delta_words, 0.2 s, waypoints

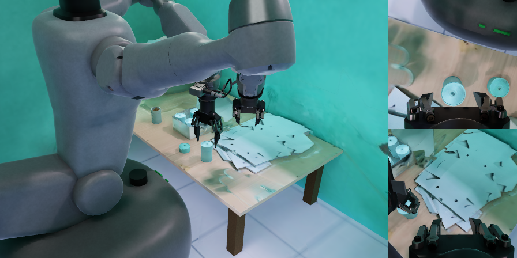R 163 563 999, 8 87 50, 99 0 -15, 46. L 41 683 1086, 0 100 0, -83 0 56, 69. Camera 755, 0 50 86, 100 1 0

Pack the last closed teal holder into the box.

R left 1 away 1 cw 1 close 1 L down 12 near 1 tipaway 0 open 1
